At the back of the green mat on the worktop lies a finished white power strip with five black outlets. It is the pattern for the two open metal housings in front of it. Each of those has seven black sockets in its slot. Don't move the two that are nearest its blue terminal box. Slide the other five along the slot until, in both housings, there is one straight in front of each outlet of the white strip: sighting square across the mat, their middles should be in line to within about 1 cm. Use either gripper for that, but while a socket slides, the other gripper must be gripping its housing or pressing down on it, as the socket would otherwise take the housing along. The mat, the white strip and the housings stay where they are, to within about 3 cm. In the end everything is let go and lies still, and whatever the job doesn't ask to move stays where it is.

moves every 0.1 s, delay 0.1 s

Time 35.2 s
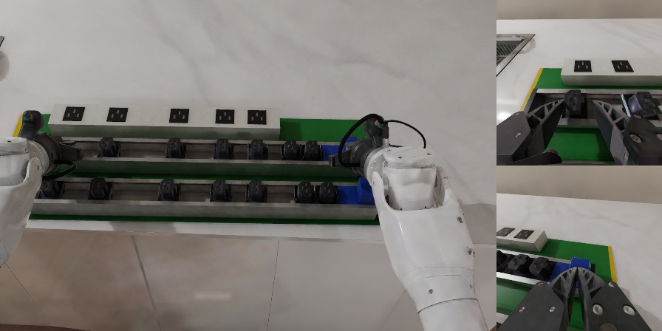C553 R551703415487560579599500516000e568669286 L402710419499567575600502499041e404653292

R501523489495500499500 L508500499
R501523489494500499500 L503497499
R501511494494500499500 L501490490
R500499500494500499500 L499482481
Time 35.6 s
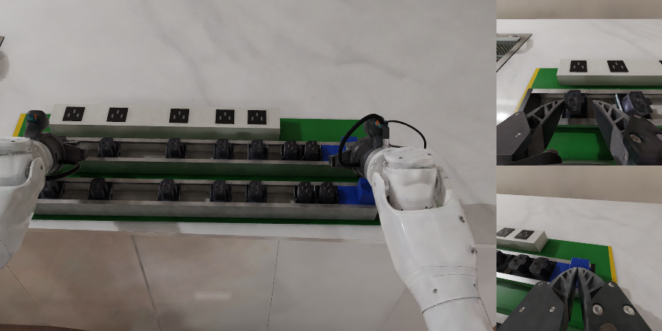C553 R551703415487561578599500516000e570668286 L403709418500567574600501499041e403654291

R502491491496500499500 L499484479
R504482483 L500489481
R505487488 L502495489
R503497496 L501499496
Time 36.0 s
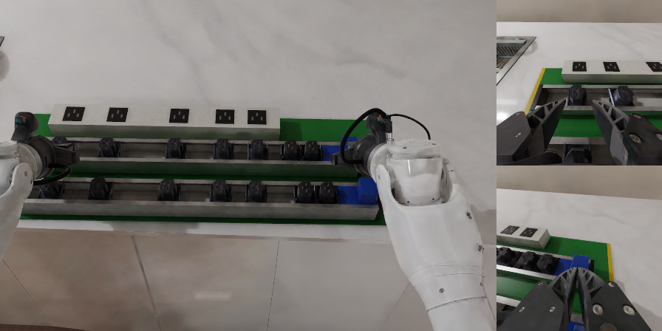C553 R551700412487565575599500517000e571668285 L403703411501566575600501498041e397654284

R501502498 L502501499
L501501499
L501501499
L501501499
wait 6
R500498488502502500540 L500495489502500499536
